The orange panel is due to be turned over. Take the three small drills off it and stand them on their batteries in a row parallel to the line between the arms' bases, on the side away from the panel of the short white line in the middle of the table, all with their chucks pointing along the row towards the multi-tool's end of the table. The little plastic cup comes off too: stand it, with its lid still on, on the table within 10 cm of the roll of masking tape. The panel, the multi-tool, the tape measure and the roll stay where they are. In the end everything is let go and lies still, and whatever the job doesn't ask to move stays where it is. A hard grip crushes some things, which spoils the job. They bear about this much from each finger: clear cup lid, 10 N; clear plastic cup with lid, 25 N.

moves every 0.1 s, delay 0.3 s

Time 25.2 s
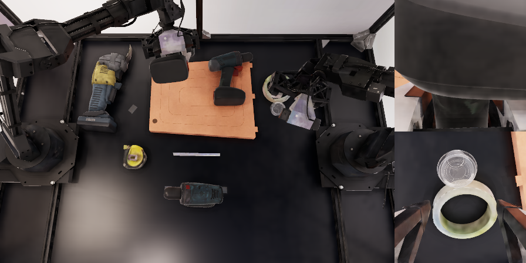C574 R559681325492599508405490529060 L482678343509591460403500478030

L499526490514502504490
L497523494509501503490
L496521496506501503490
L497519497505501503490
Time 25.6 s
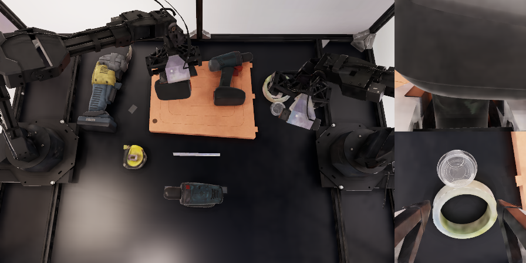C574 R559681325492599508405490529060 L483689339504598481402500479030

L497517496504501503490
L498515493502501503490
L497516494
L497517495
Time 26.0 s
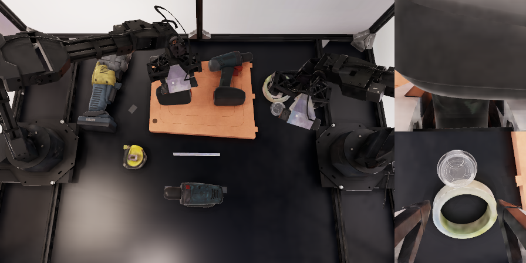C574 R559681325492599508405490529060 L483693340504599487402501478030

L496519496
L496521495499501503490
L495520494499501504490
L495518494499501504490
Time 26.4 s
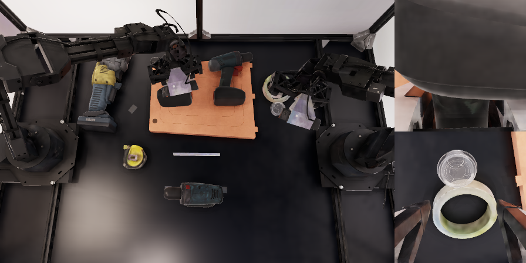C574 R559681325492599508405490529060 L483694339505599489402502478030

L496516494499501504490
L495516494499501504490
L495516494499501503490
L495515494499501504490
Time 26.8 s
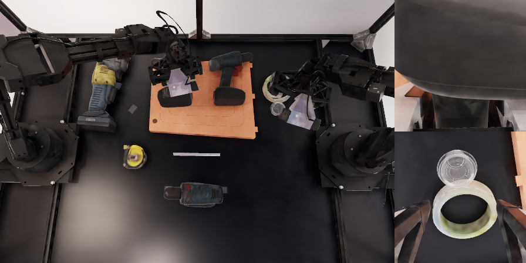C574 R559681325492599508405490529060 L483695339505599489402502478030

L497511495499501503490
L498506497500501502508
L498503499
hold
hold
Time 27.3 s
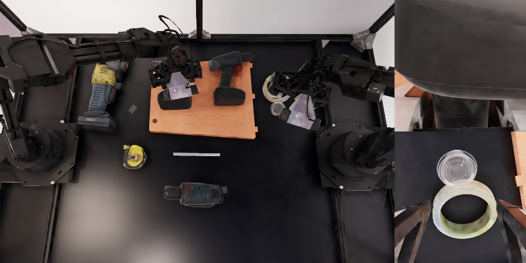C574 R559681325492599508405490529060 L482698338502599488402499479030

hold
L500500500500500500514
hold
L501499500500500500495
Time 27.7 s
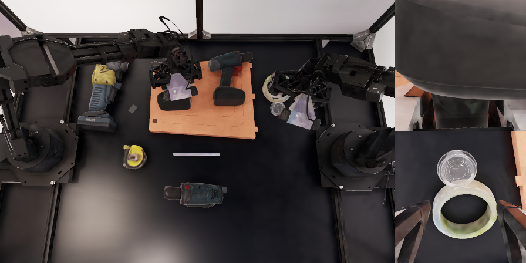C574 R559681325492599508405490529060 L482698338501599488402499479030

L501500500500500500488
L500500501500500500493
hold
hold
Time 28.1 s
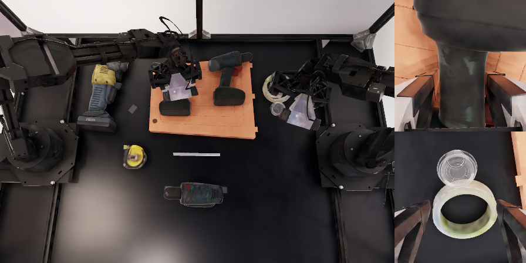C574 R559681325492599508405490529060 L482699338501599488402498479035

hold
L501500501500500499509
hold
hold
hold
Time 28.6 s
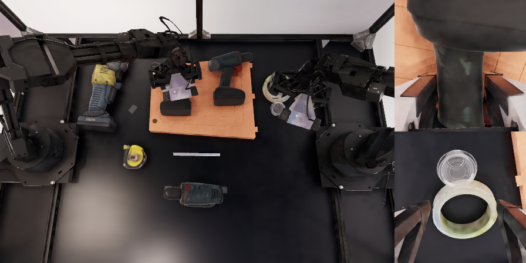C574 R559681325492599508405490529060 L482699338501599488402498479035

hold
L499501500500500500514
hold
L499501499500500500495
L499500499500500500488
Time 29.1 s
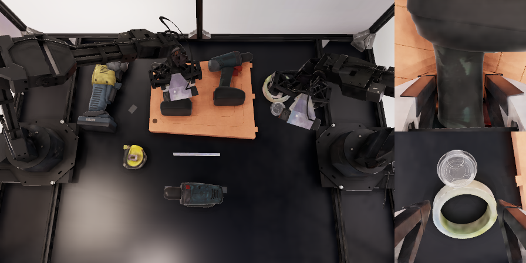C574 R559681325492599508405490529060 L482699338502599488402499479040

L499500499500500501493
hold
hold
hold
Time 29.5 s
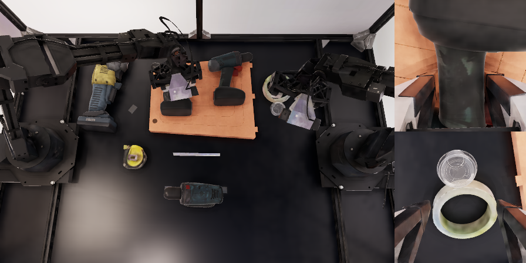C574 R559681325492599508405490529060 L482699338502599488402499479036

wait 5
L501499500500500500525
L501500500500500500525
L501499500500500499514
L502499501
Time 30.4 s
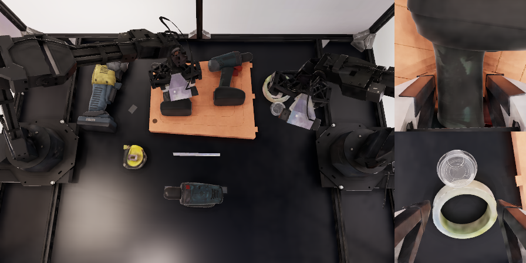C574 R559681325492599508405490529060 L482699338501599488402499479047

hold
hold
hold
hold
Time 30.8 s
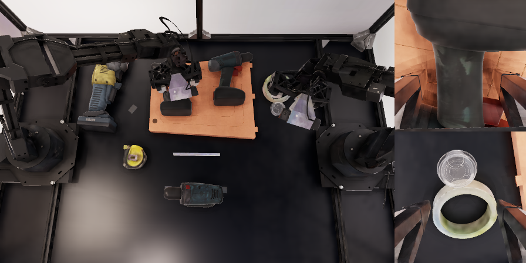C574 R559681325492599508405490529060 L482699338502599488402499479060

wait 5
L500498498496500499500
L500496497491500498500
L500495495486500498500
L500493497483499497500
L499493497481499497500
L501492496481499497500
L501493496483499497500
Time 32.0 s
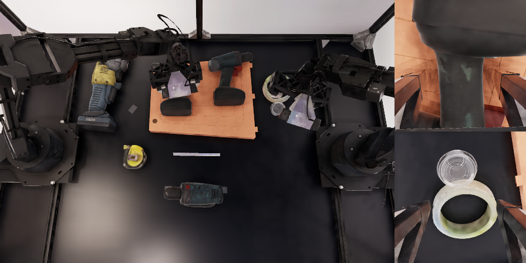C574 R559681325492599508405490529060 L483697335504597474402499481060

L500494497485498497500
L500496499491499498500
L500497501495499499500
L500498501
